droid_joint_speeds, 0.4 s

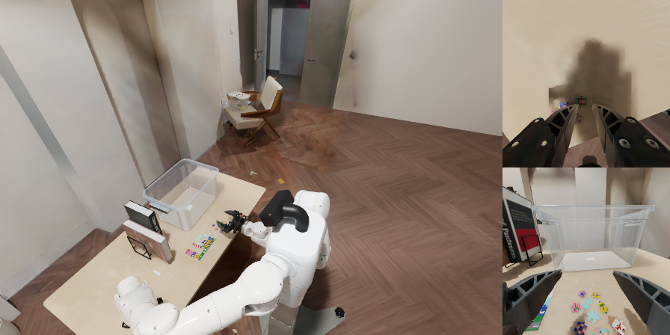R joints -108 -90 87 -102 1 -2 -1, 482 -174 100, 100 3 -9, 3 -100 -4, 86. L joints -3 -31 35 -75 -90 56 -10, 420 396 33, 0 -2 -100, -31 -95 2, 22. Camera -158 501 1169, 43 -67 -61, -84 -54 0

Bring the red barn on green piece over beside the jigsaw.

[0.00, 0.00, 0.00, 0.00, 0.00, 0.00, 0.00, 0.00, -0.07, -0.04, 0.15, 0.04, 0.05, -0.06, -0.13, 0.74]
